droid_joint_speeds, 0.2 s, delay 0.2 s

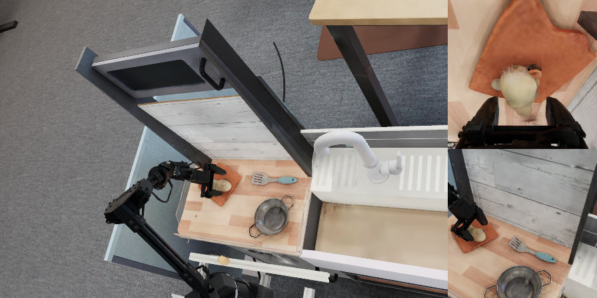R joints 37 33 15 -32 61 147, 289 134 36, 12 -49 -86, 99 6 11, 54. Camera -9 -502 913, 35 56 -75, 21 -83 -52

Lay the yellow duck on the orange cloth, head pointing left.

[0.02, -0.35, 0.01, 0.09, 0.31, -0.19, 0.00]
